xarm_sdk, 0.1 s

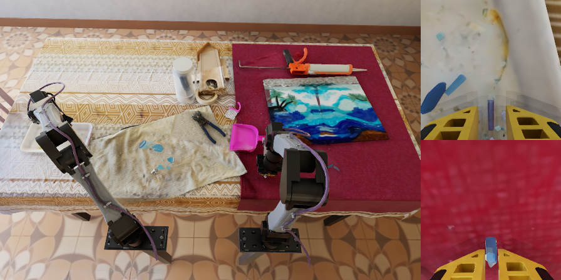R 250 -242 17, -4 0 -100, -7 -100 0, 6. L 412 606 20, 14 28 -95, 94 -32 4, 18. Camera -148 -16 955, 50 0 -87, 1 -100 1
right.set_servo_cartesian([250.0, -241.8, 17.4, 179.8, 2.2, -3.9])
right.set_gripper_position(57)
left.set_servo_cartesian([411.5, 605.8, 20.1, 177.5, -18.0, 71.8])
left.set_gripper_position(166)

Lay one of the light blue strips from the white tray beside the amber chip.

right.set_servo_cartesian([261.4, -240.7, 12.9, 179.8, 1.1, -4.4])
right.set_gripper_position(0)
left.set_servo_cartesian([408.6, 602.9, 11.6, 178.0, -16.9, 71.3])
left.set_gripper_position(156)
